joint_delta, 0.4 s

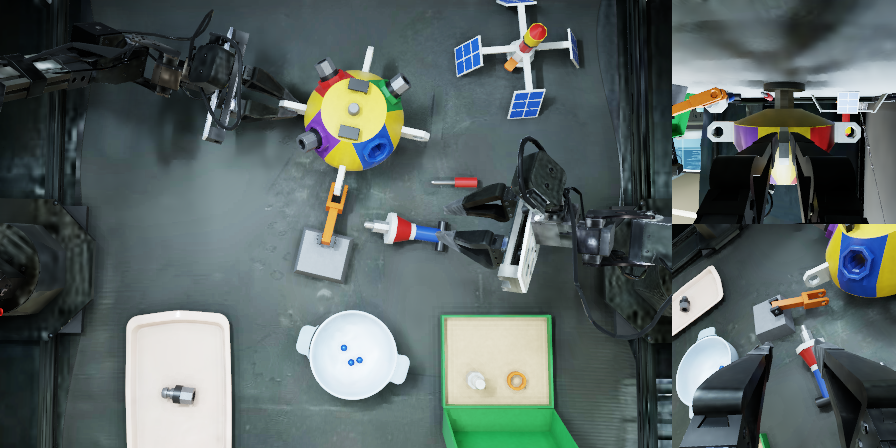R joints -14 -28 64 -22 -10 48, 57 -126 154, 13 87 -47, 85 -34 -40, 30. L joints 56 26 34 80 -64 -32, 227 78 62, -22 -93 -29, 97 -23 0, 8. Camera -2 2 907, 8 1 -100, 0 -100 -1

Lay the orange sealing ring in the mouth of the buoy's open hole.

R733431422584695614506 L500500500500500500492
